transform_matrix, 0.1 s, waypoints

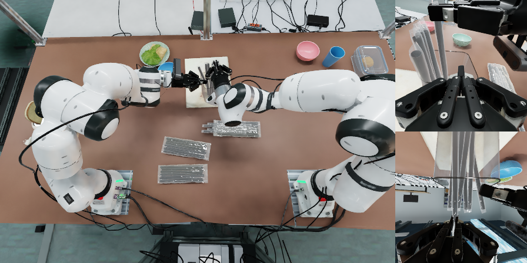R 559 -35 265, 97 17 -16, -18 98 -3, 9. L 503 17 190, 4 -98 -21, -98 -8 18, 0. Camera -54 28 1051, 31 3 -95, 0 -100 -3
right matrix: -0.155 -0.177 0.972 0.559 -0.054 0.984 0.171 -0.035 -0.986 -0.026 -0.162 0.265; gripper: 0.009
left matrix: 0.190 -0.981 0.040 0.503 -0.201 -0.079 -0.976 0.017 0.961 0.178 -0.212 0.190; gripper: 0.000

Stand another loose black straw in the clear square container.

right matrix: -0.138 -0.176 0.975 0.555 -0.033 0.984 0.173 -0.033 -0.990 -0.008 -0.142 0.247; gripper: 0.000
left matrix: 0.191 -0.981 0.035 0.499 -0.210 -0.076 -0.975 0.021 0.959 0.179 -0.221 0.175
